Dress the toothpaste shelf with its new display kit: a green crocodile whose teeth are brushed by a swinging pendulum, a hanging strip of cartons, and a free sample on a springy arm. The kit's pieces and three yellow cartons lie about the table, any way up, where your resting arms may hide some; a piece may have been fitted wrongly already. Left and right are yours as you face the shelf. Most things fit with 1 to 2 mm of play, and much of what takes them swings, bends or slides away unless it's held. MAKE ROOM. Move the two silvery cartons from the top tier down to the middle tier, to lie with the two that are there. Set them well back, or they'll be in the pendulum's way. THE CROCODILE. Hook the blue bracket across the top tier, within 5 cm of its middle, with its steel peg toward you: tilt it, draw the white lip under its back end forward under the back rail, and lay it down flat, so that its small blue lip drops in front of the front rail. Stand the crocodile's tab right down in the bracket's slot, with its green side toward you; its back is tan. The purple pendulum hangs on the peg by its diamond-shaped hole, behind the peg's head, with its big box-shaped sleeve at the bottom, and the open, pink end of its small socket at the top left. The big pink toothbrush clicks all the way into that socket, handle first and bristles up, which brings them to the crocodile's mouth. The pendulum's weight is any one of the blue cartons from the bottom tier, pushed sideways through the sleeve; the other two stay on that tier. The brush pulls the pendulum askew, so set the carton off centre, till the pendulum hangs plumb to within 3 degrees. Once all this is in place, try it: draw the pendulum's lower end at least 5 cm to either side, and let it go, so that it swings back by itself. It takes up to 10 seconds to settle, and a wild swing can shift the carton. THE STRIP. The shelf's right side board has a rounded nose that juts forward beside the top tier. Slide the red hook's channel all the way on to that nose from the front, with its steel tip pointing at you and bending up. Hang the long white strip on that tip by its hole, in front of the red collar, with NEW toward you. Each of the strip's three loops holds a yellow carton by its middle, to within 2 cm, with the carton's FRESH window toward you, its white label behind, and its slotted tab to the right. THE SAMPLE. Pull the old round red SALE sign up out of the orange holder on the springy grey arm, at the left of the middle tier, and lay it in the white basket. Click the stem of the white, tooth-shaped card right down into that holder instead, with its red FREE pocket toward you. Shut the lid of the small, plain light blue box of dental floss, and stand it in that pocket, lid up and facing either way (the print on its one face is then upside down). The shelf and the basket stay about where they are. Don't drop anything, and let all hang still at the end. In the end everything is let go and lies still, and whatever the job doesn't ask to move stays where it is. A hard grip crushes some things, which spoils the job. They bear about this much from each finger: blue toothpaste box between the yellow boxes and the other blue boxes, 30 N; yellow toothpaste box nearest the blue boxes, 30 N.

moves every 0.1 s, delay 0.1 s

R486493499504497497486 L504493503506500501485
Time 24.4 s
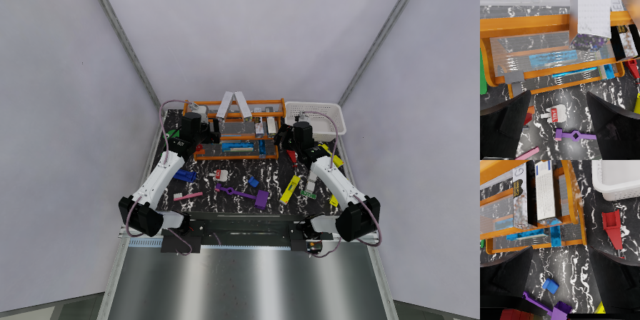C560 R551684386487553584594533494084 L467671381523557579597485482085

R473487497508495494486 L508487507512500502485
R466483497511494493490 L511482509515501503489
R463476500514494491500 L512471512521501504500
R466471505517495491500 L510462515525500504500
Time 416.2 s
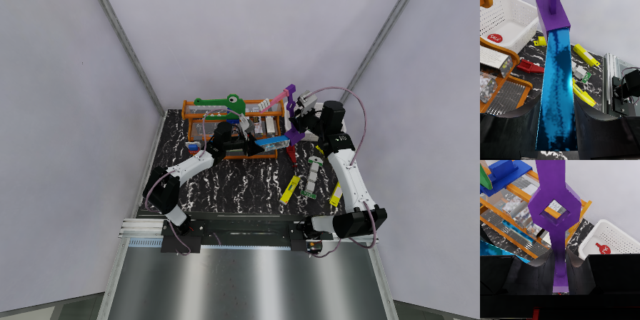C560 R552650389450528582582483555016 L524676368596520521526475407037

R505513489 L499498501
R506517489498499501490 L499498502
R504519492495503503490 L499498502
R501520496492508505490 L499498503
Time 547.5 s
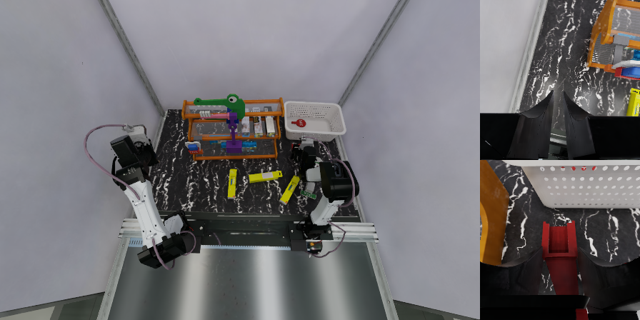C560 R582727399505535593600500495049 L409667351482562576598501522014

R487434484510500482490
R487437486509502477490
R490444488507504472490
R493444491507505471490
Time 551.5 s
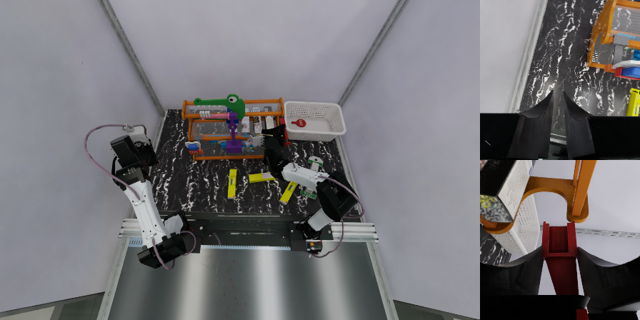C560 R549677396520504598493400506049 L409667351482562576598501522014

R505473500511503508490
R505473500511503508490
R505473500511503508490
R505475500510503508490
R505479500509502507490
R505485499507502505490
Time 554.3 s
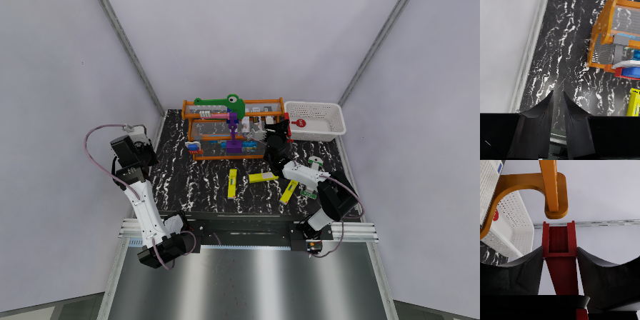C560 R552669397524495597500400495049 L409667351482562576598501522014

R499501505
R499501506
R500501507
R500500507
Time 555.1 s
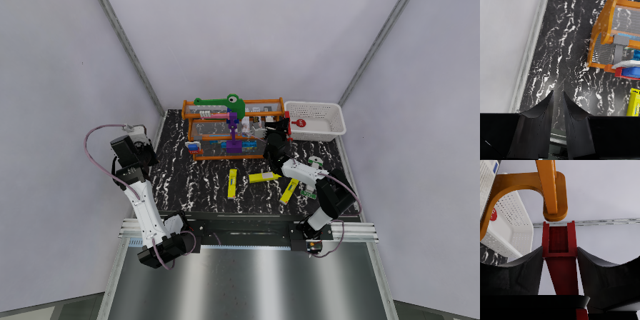C560 R552669399526495596500400495049 L409667351482562576598501522014

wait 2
R499501502499498500490
R498503503499496500490
R498503504499496500490
R498504505498496499490
R495504505498495499490
R493504505498495499490
R492504506498495500490
R491504506498495500490
R490503507498495500490
R489504506499495500490
R487504506499495500490
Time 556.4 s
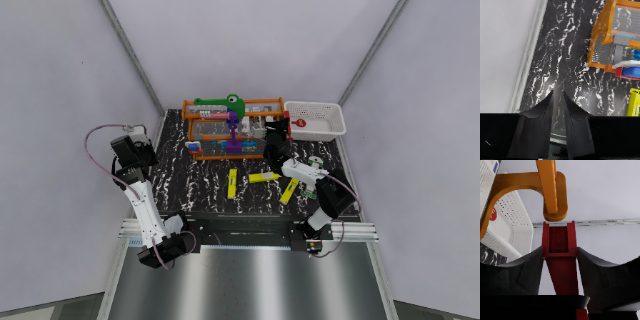C560 R552669399526496596500400495049 L409667351482562576598501522014

R486504506499495500490
R485504506499495500490
R484504506499495500490
R487504507499495500490
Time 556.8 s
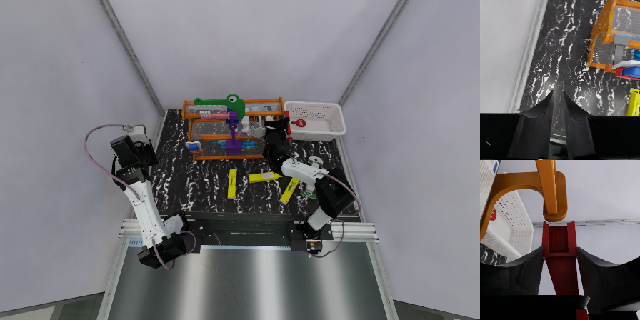C560 R552669400527496596500400495049 L409667351482562576598501522014

R488504507499495500490
R489504507499495500490
R489504508499495500490
R489504510499495500490
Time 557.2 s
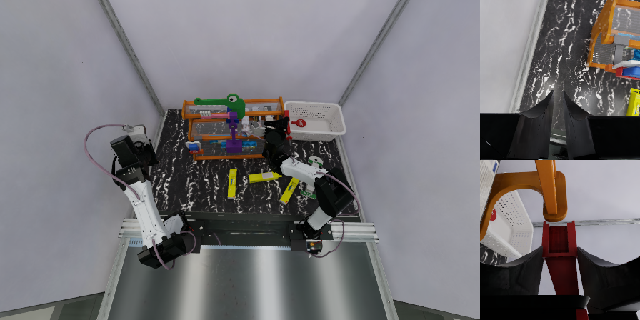C560 R552668400527496596500400495049 L409667351482562576598501522014

R488504511499494500490
R489504512499494500490
R490504513499494500490
R490504515499494500490
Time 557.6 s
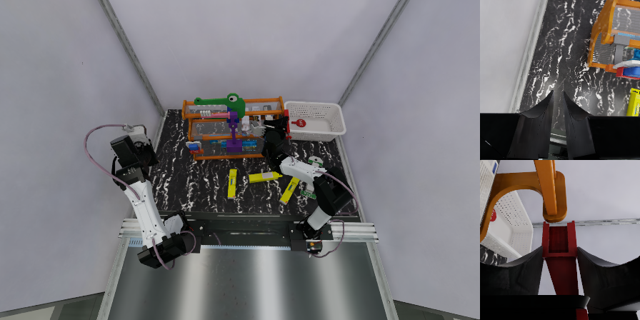C560 R552668401528495596500400495049 L409667351482562576598501522014

R490505516499493500490
R490505516499493500490
R490505516499493499490
R490506516498493499490
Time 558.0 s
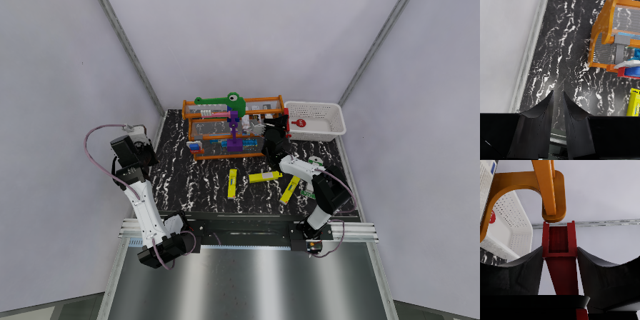C560 R552668404528495596500400495049 L409667351482562576598501522014

R490506515498494499490
R490506516498494499490
R490506517498494499490
R491506516498493499490
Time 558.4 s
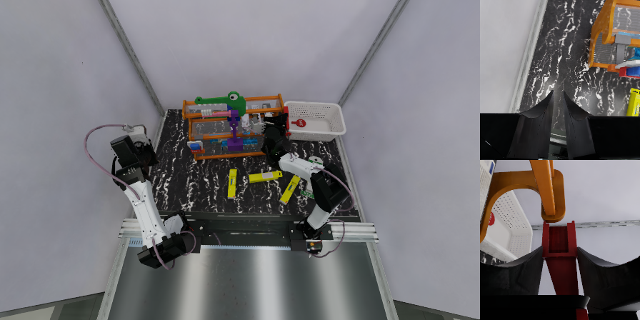C560 R552668406528495596500400495049 L409667351482562576598501522014

R491507516498493499490
R491507516498493499490
R491507515498494499490
R491508516498494499490
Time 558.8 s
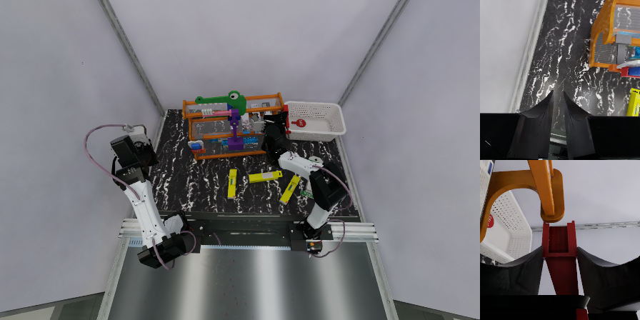C560 R552667408527495596500400494049 L409667351482562576598501522014

R491508516498494499490
R491508515498494499490
R491508513498494499490
R491508510498494499490
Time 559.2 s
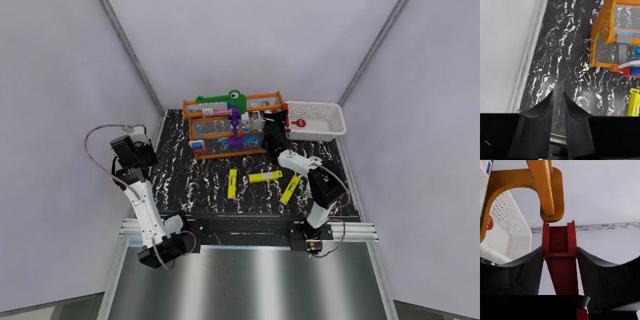C560 R552667411528494596500400494049 L409667351482562576598501522014

R491508509498494499490
R491508509497494499490
R491508509497494499490
R491508509498494499490
R491508509498494499490
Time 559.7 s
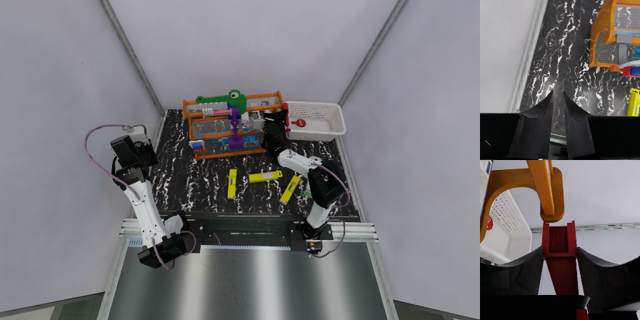C560 R552667411528495596500400494049 L409667351482562576598501522014

R491508508498494500490
R491508508498494500490
R491508508498494499490
R491508508498494499490
R491508508498494500490
R491508508498494500490
R491508508498494500490
R491508508498494500490
R491508508498494499490
R491508508498494500490
R492507506498495500490
R492506505498495500490
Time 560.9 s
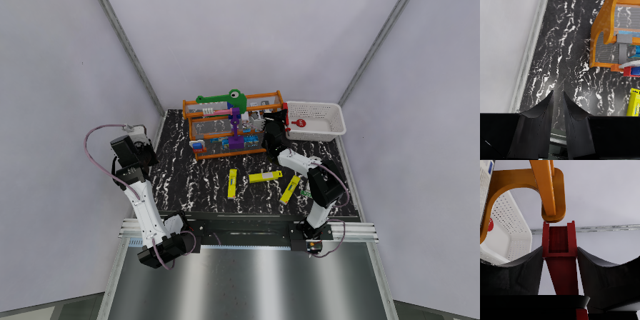C560 R552668412526495596500400495049 L409667351482562576598501522014

R493505504499496500490
R493506504499496500490
R493506503499496500490
R493505503499496500490
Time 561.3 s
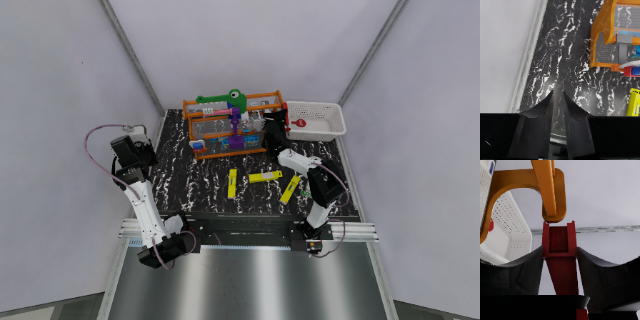C560 R551668412526495596500400495049 L409667351482562576598501522014

R493505503499496500490
R493505503499496500490
R493505501499495500490
R493505499499493500490
R494505497499492500490
R495506494499492500490
R496506493499491500490
R499504492500491501490
